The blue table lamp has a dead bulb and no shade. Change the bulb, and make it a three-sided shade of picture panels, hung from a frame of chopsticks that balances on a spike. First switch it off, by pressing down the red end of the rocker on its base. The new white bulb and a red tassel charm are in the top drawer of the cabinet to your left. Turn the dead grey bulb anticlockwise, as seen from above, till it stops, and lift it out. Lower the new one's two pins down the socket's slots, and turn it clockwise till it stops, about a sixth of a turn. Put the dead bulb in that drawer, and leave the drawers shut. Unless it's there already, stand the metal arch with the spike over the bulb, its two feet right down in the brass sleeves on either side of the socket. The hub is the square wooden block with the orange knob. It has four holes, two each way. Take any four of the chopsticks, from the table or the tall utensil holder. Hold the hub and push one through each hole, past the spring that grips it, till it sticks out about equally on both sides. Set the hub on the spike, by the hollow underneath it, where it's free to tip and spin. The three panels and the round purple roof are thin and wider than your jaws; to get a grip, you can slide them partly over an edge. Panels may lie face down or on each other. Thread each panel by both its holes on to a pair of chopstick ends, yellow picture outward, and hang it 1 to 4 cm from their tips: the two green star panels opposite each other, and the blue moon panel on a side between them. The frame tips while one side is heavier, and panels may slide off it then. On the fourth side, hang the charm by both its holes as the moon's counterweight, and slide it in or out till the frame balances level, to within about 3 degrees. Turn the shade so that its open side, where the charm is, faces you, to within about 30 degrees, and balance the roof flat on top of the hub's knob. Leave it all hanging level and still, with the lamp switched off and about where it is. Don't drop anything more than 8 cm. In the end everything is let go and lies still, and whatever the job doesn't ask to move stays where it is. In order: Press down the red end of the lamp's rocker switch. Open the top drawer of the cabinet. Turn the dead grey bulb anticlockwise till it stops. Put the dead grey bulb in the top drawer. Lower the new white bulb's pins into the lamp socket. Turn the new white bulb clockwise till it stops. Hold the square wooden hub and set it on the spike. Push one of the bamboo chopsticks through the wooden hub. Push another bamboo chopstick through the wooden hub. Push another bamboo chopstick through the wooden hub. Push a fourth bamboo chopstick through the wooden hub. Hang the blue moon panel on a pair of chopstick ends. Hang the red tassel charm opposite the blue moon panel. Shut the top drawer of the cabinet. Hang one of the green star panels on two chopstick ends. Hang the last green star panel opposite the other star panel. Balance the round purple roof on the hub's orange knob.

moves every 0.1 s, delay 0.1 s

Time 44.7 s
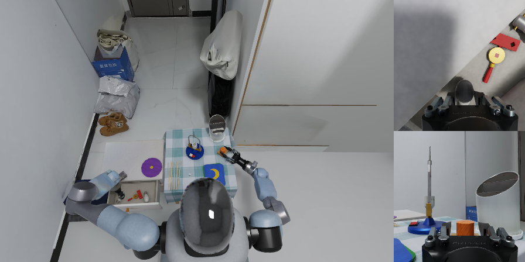C557 R541818419418493557557502582052e597776299 L364868350492599487577498436041e377717306

R522481484 L500480499
R513476481499500498500e518498463 L502482500501508499500
R501474479497500496500e518496456 L504490501502516498500
R486471478498501495500 L507495498502517498500
R477471479498502494500 L506496497501515498500
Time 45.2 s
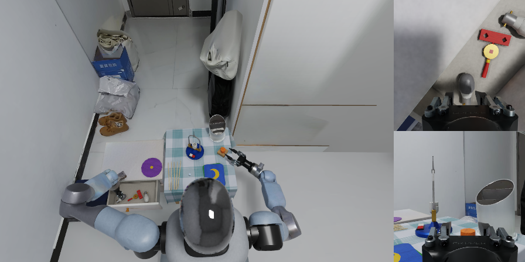C557 R546809411419500559559502581052e606774284 L364862350491599491564499423041e375712303

R473474480498501495500 L507497498501512498500
R471475481499501495500 L507498498501512499500
R471477483499502495500 L508499498501513499500
R468477481499502496500 L510499498501513499500
R468478482498502496500 L509499499501512499500
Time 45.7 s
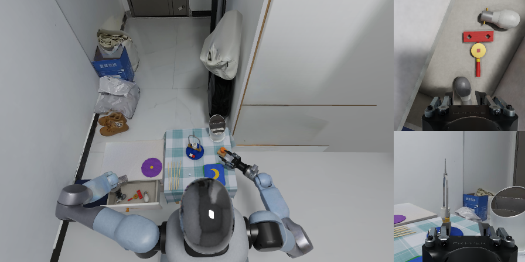C557 R533800402423510563563500578052e612770269 L367861350491599496545500410041e374710301

R468478483498502495500 L510499499500513499500
R468478483498503495500 L510499499500513499500
R468478482497503496500e493501482 L511500498500513499500
R467478481497503497500e491503484 L512500498500513499500
R468476483497503497500 L512500499500513499500
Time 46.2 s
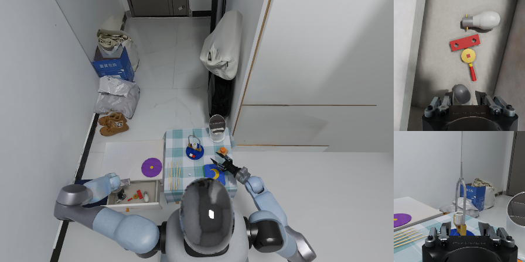C557 R519792395429521567568498573052e611769261 L372861350491600498522501403041e374708301

R468477482496503497500 L512500500500513499500
R468476481496503497500 L512501500500513499500
R468477481496502497500 L513501500500513499500
R469475482496502498500 L513501499500513499500
R469474484495502499500 L513500500500513499500e500501499
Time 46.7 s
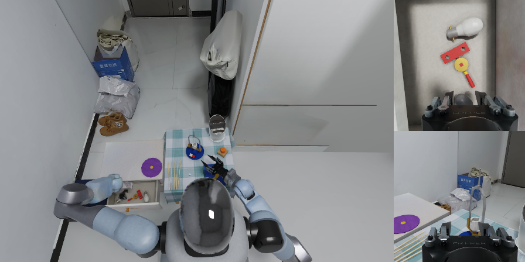C557 R506784386435533569573500569052e606772258 L377861351492600501499501400041e374708302

R470473484495502499500 L513500500499513500500e500502499
R481481491 L515501499499515499500
R492489496 L518503498499518499500
L518502499499519499500
Re511496507 L520501501499520499500
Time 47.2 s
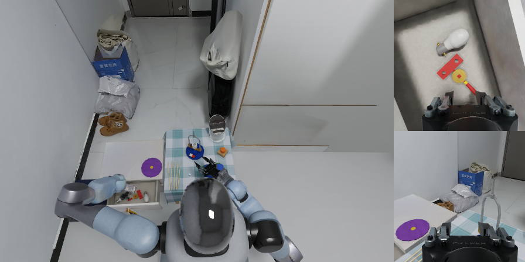C557 R498777382437536568574502568052e601776260 L384862351493600502470500405041e375708304

Re513495508 L518501501499520499500
L518502500498519499500
R499499499 L517501501498519499500
L518501502499520499500e503503506
Re511495508 L518501502499520499500e503504505
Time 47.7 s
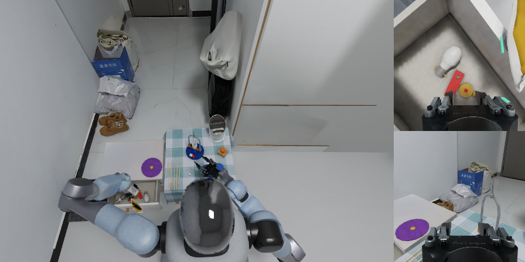C557 R498777382437537568574502567052e604774262 L391863353495600502438499421041e377708309

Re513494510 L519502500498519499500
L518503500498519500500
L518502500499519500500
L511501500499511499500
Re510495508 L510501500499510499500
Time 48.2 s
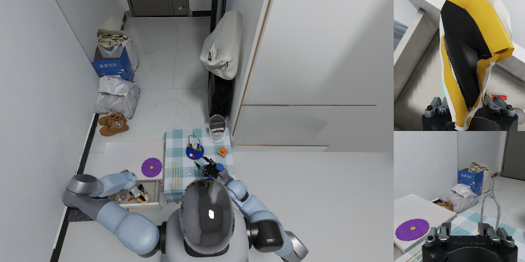C557 R498777382437537568574502567052e607773264 L400864354497600501418498443041e380708313

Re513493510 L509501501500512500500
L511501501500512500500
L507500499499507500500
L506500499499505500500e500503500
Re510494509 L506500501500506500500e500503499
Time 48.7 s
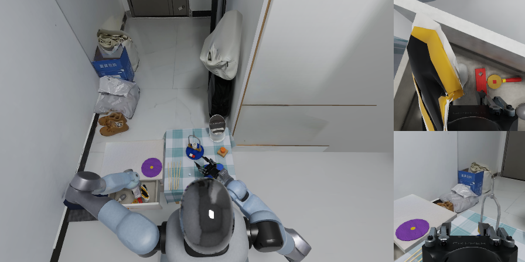C557 R498777382437537568574502567052e610771267 L403864355497600501410497457041e381708316

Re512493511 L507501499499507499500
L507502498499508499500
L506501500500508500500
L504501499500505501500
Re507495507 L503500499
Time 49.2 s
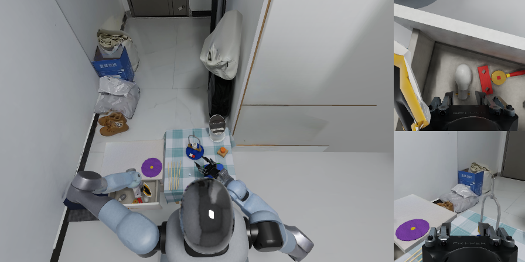C557 R498777382437536568574502567052e613769269 L406864355497600501405498468041e382709317

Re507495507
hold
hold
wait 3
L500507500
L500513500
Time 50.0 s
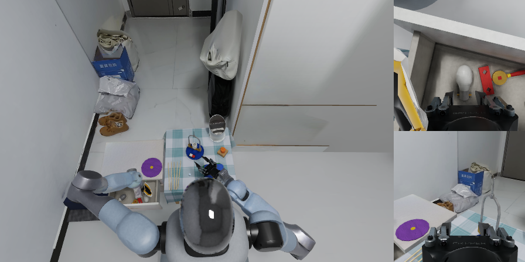C557 R498777382437536568574502567052e614768271 L406865355497600501405497469041e382709318

L500515499
L499509499
L499507500
L499507501
L500508500
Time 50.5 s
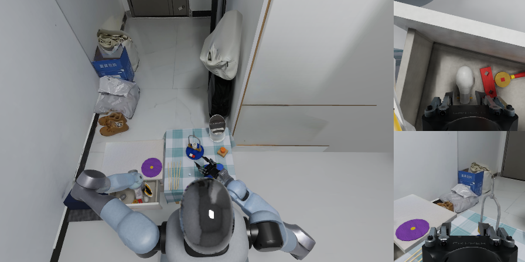C557 R498777382437536568574502567052e614768271 L406870355497600501405497469041e384712319

L500507500
L500507500
L499507500
L499506500
L499504500
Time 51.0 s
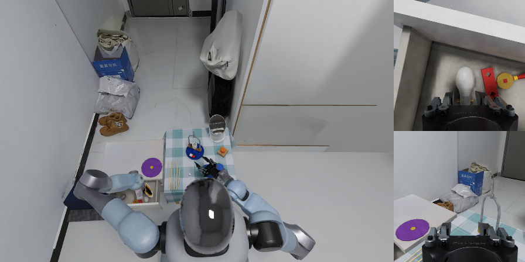C557 R498777382437536568574502567052e614768271 L406873355497600501405497469041e385714321

L500502501
L501501500
L501500500
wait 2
L500501500499499500460
L500501500499499500460
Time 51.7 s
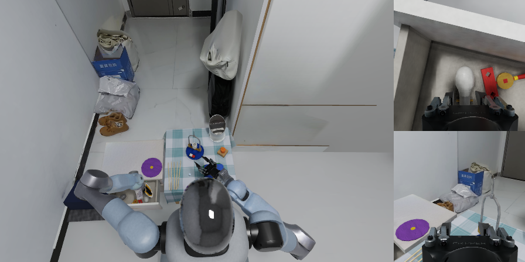C557 R498777382437536568574502567052e614768271 L406873355497600501405497469029e385715321

L499500501500500500471
L499500500500500500478
L499500500500500500478
L499501500500500500478
L499501500
L499500500
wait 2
L499493499
L499485499
L500473501
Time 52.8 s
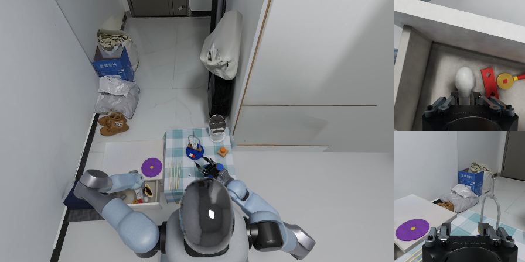C557 R498777382437536568574502567052e615768271 L406870355497600500405497469024e384713319

Re508494509 L502466501
Re510493511 L507462502500494496490
L511463501498489493490e482484473
L509470503498490494490e486490476
L513471506499489493490
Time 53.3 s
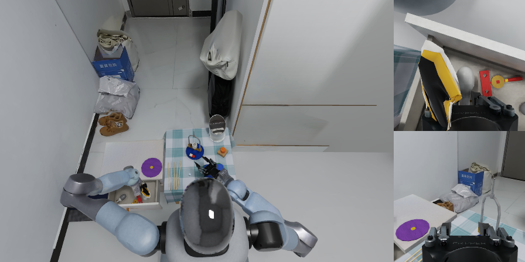C557 R498777382437536568574502568052e617766274 L408854354503600498409501458024e378704310

Re508494509 L517468505498487492490
Re510492511 L513473505499490494490
L515474507499491493490
L520472505497488491490
L515477507499490493490
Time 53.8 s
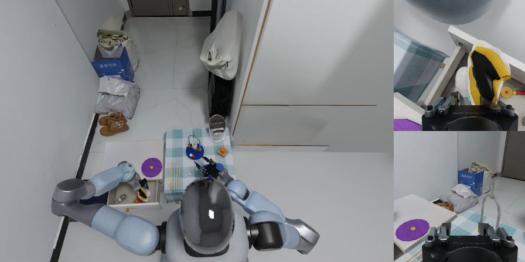C557 R498777382437536568574502567052e620764276 L416841356517598495421511440024e374701302

Re506495508 L516477508499491493490e495499487
Re507493509 L521474506497489491490
L518479507498491493490
L518480507498491492490
L522477508497489490490
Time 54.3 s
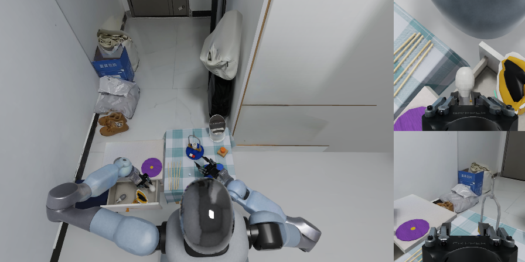C557 R498777382437536568574502567052e621762279 L425830358531595496435518427024e372699298

Re505495507 L516482508498492493490
Re506494509 L517482509498492492490
L523478509497489489490
L516483509499492492490e498504493
L516484509498492492490e498505494
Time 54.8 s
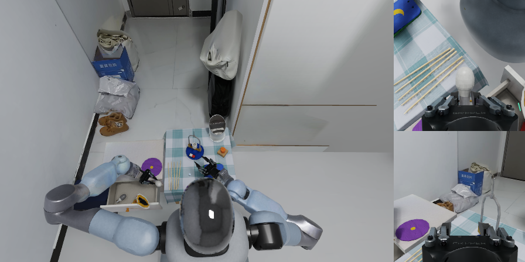C557 R498777382437536568574502567052e623761281 L435820363547588499451525417024e372699296

L524481509496489489490
Re505495507 L516487508498493492490
Re505494508 L516487509498493492490
L523483511496489488490
L516488509497492492490
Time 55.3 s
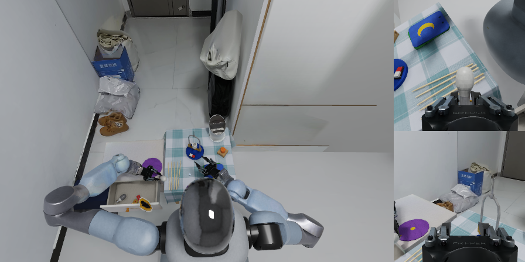C557 R498777382437536568574502567052e624759282 L447811367563578503470527408024e372700295

L516489509497493492490
L524484513496490487490
Re504495506 L516489510498494491490
Re504495507 L515491509497494492490e501509501
L523486515496490487490e501512502
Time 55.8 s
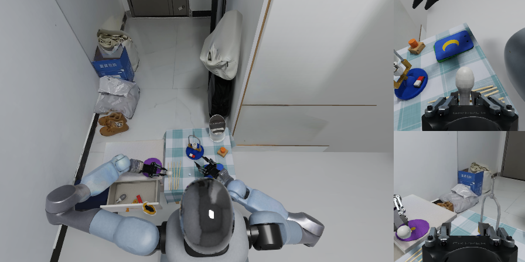C557 R498777382437536568574502567052e625759283 L456805372574567508486526404023e372702297

L528485517495489485490
L526487517495490485490
L527487519495490485490
L526489519495489485490
Re503496506 L527491519495490484490
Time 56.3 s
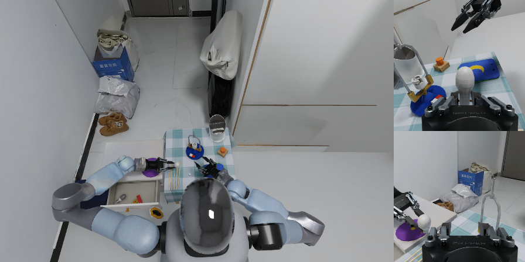C557 R498777382437536568574502567052e625758284 L470796382587545519512518402023e374708301

Re504495507 L527492519495490484490e507523510
R494504507 L524495520495491486490e507525508
R489507513501500501500 L520497518495492488490
R489509515501500502500 L517498515496493490490
R495507509 L509500508498496495490
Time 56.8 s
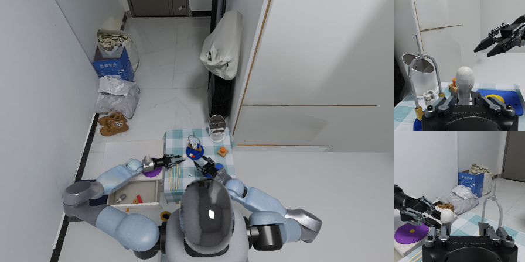C557 R495778386436535568574503568052e623760288 L482792392592525530530506405023e377716306

R496505507 L507501506499497496490
R493504507500500499500 L507499510499497495490
R493504508 L509500508498497495490e504516500
R495503507 L506501507499497496490e503515497
R497503506499500499500 L505501505499498497490
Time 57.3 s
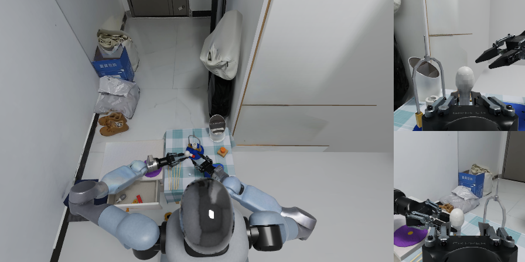C557 R492780389436535569574502568052e620763290 L486792395592519534534502406023e379721308

R496504504 L504501506499498498490
R496502504 L504499506499498497490
R496503504e499498510 L504500505499498497490
R497503504e500497511 L504501504499498498490e502512496
R499503504 L503500504e501511495
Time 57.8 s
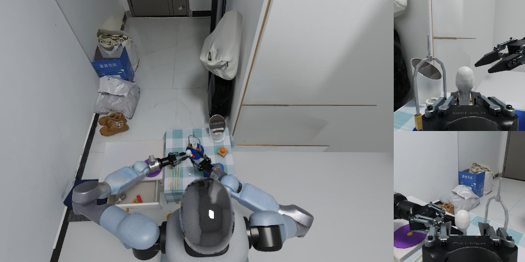C557 R490780390436536568573502568052e618763293 L488792397592515536537499407023e380724308

R500503502 L501500503
R500502501
hold
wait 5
R495503506499500499500
R491506511
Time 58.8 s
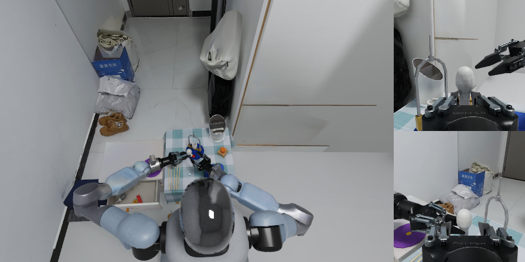C557 R489782392436537568574502568052e617764295 L489792398592515537538498407023e381726307

R491505512499500499500
R496505507
R496502506
R495504506e499497512
R495503506499499500500e500496513
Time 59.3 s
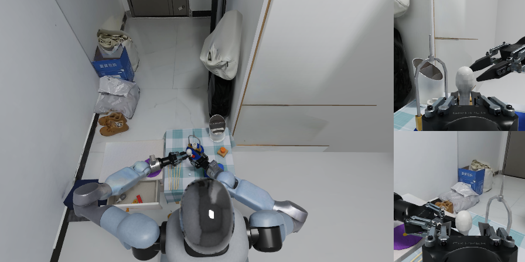C557 R486784396437538568574502568052e614766299 L489792398592515537538498407023e381726307

R497503505
R498503505
R496503504
R496502504
R497502503e501496510
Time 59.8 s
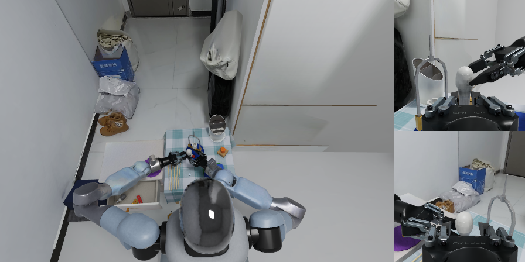C557 R484785398436538567573503568052e613765302 L489792398592515537538498407023e381726307

R498501502e502495508
hold
hold
hold
hold
R501501500499500500460
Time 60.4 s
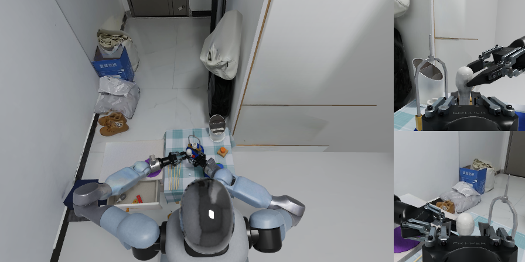C557 R483785398436538567573503568052e612765304 L489792398592515537538498407023e381726307

R501501500499500500460
R501499501500500500460
R500499500500500500467
R500499500500500500467
R500499500500500500467
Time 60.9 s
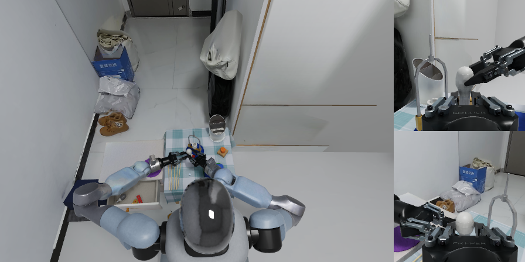C557 R484785398436539566573503568035e613764304 L489792398592515537538498407023e381726307

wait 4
L499500499500500499520
L499500499500500499520
L500500500500500500517
L500500500500500500506
hold
hold
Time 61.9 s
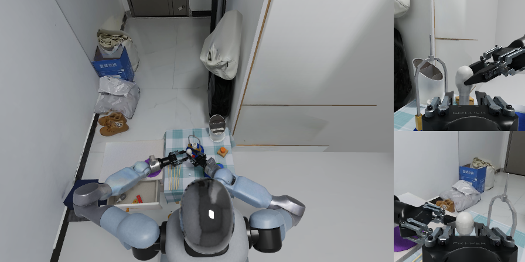C557 R484785398437539567573503568035e613764304 L488792398592514537538498407042e380726306

hold
L492499497
L484498493
L474497490
L471496487
R503503506501508501490e493506499 L479499496498501506500e491494483
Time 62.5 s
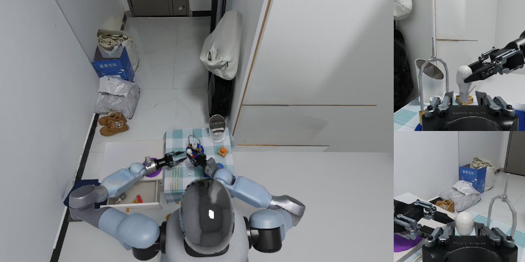C557 R484785399437539567573503568035e611766304 L480791394592514537538498407042e378724303

R506506512503516503490e481516494 L489503505495502512500e494494491
R502510509502517503490 L493499521496502512500
R503511509500517501490 L489501531496502513500
R501506507500511501490 L491501526498501509500
R499505506499510501490 L490500527498501508500
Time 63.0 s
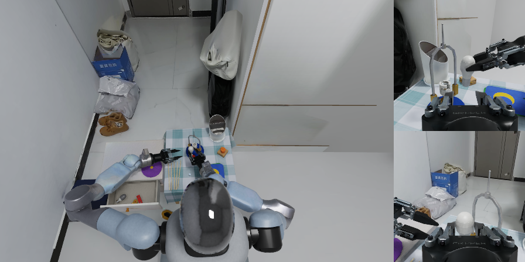C557 R486787405455534583589504546035e600774301 L474793402588535532536498407042e378721304

R503505509499514499490 L488508529496501511500
R499503506500512500490 L489503531498500510500
R500504507499513500490 L494500517499500505500
R502506510498517499490 L497501505e502504501
R499503510499519499490 Le500504498
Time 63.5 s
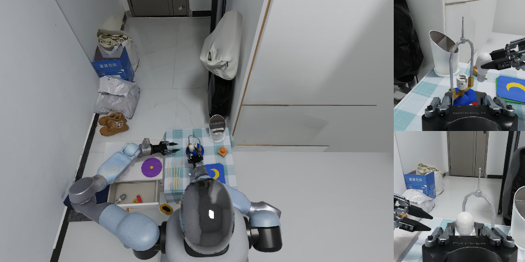C557 R488788410479535591598504521035e583780300 L470796411583547529535497406042e380720310

R501505510499519498490
R501506508498519498490
R502504508498519499490e450501509
R504504513499511500490e475498512
R506504516500503499490
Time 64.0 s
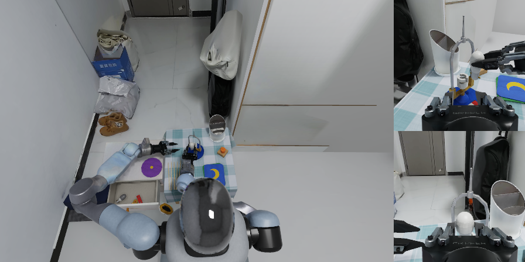C557 R489789414507537592600503491035e562784302 L470795411583547529535497406042e380721310

R509504516
R506502512
R505502509
R505502508
R504502507e506496510
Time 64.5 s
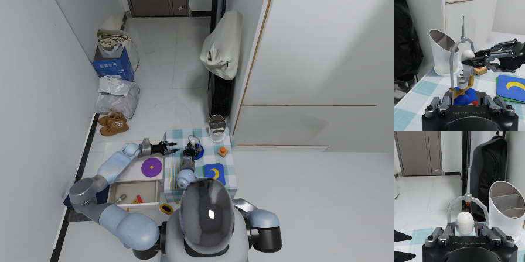C557 R492790420508537592600502490035e562783305 L470796411583547529535497406042e380721310

R503501507e506496511
R502500506
R502500505
R503501505
R503500504
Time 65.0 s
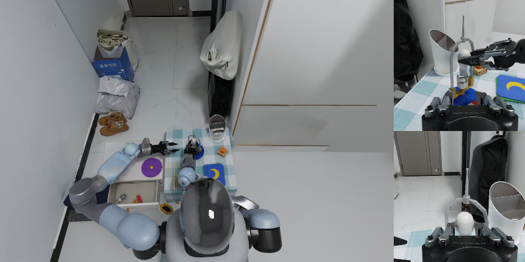C557 R493790423508537592600502490035e563782308 L470796411583547529535497406042e380721310

R502501502
Re503498505
Re503498505
hold
hold
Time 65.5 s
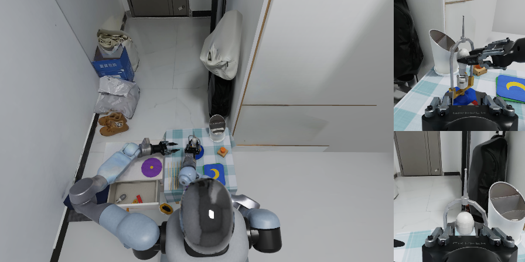C557 R493790423508537592600502490035e564781309 L470796411583547529535497406042e380721310

hold
R501503501498500500490
R501505501496500501490
R501502501
hold
R498498500
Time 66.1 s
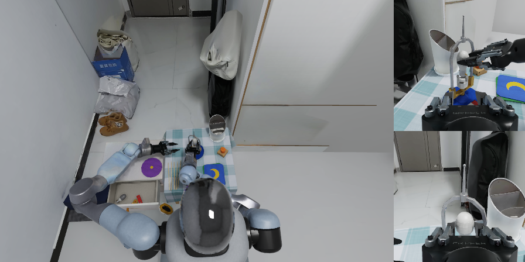C557 R494792424508540591599502490035e564781309 L470796411583547529535497406042e380721310

R499498500
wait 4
R500502500
R500505500
R500506500
R500508499
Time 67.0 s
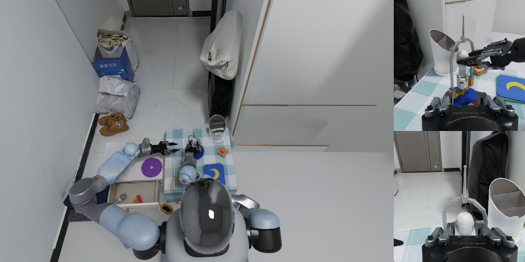C557 R494792424508540591599503490035e564781309 L470796411583547529535497406042e380721310

R500509499
R500509499
R501510499e505498505
R501512500e505497506
R502510500
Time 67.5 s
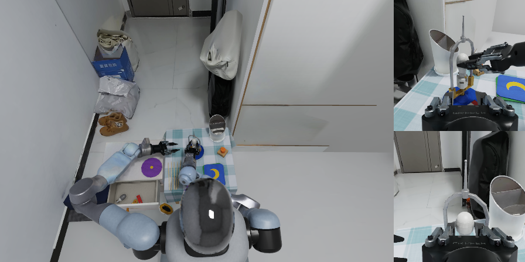C557 R493795423508540591599503490035e565781310 L470796411583547529535497406042e380721310

R502507500
R502508500
R502508500
R502508500
R502509500
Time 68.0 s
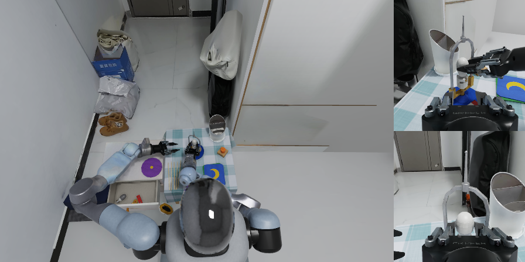C557 R493797423507540591599503490035e565781310 L470796411583547529535497406042e380721310

R502509500
R502507500
R502507499e503498504
R502507499e503498504
R502506500
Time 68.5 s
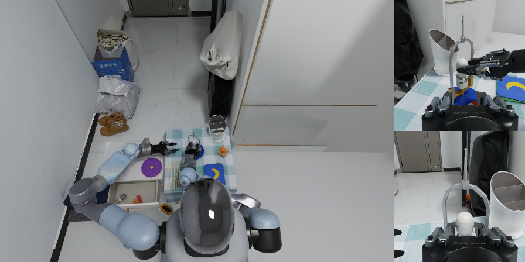C557 R493798424507539592599503490035e564780311 L470796411583547529535497406042e380721310

R502507500
R502507499
R502507499
R502507499
R502507499
R501503500499508500490
R501499500500516500490
R500500500500511500490
R500502500500503499490
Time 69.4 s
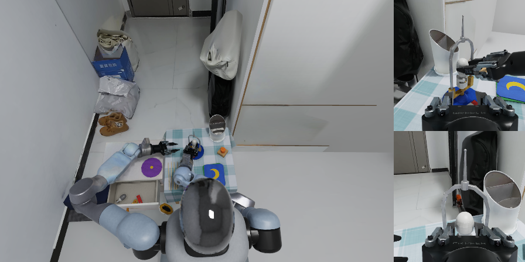C557 R494797423520540590597504477035e558780312 L470796411583547529535497406042e380721310

hold
hold
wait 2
R500500500500500500514
R500500500500500500509
R500500500500500500507
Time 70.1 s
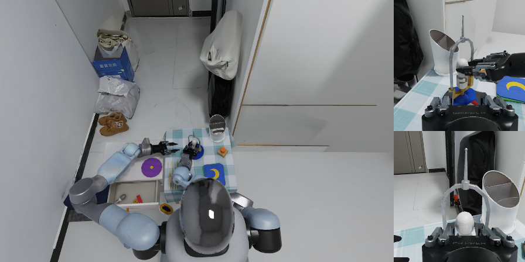C557 R494798424520539590597503477042e556780312 L470796411583547529535497406042e380721310

hold
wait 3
R497496491
R495492483
R490488473
R488485468
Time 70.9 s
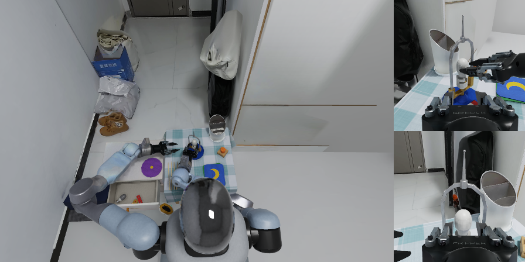C557 R493796418521540589597502476043e558781310 L470796411583547529535497406042e380721310

R491490479
R495496491500491501500
R500499497499484501500
R510503498499481500500
R513504500499481501500e557496487
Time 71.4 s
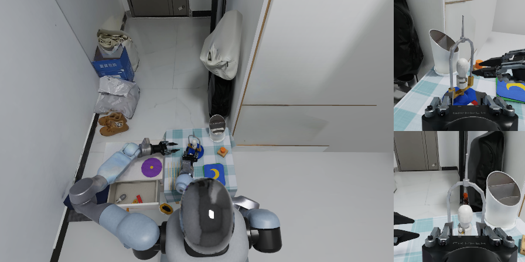C557 R491795412503541591600503495043e571780308 L470796411583547529535497406042e380721309

R522509502498481500500e562490487 L507500501501493500500
R527512503496482499500 L513501503501485500500
R533511505496483498500 L519500497500484499500
R532509506497483498500 L521499495500485499500
R523504505498489498500 L515498496500491499500
